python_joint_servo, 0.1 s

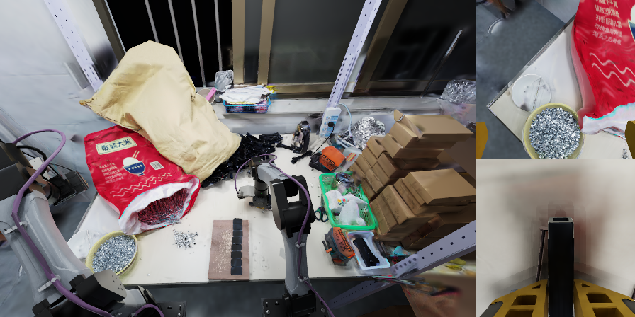R joints 11 125 92 -58 1 -71, 398 -157 19, -1 -3 -100, 99 -14 -1, 13. L joints 42 81 106 -78 0 0, 236 443 354, 46 41 -79, 67 -74 0, 93. Camera -91 -50 827, 69 -1 -72, -3 -100 -1
right.servo_j([0.188, 2.181, 1.605, -1.014, 0.022, -1.244])
right.gripper.move(0.013)
left.servo_j([0.732, 1.406, 1.851, -1.357, 0.001, 0.002])
left.gripper.move(0.093)

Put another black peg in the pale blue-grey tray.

right.servo_j([0.187, 2.164, 1.633, -1.056, 0.022, -1.245])
right.gripper.move(0.000)
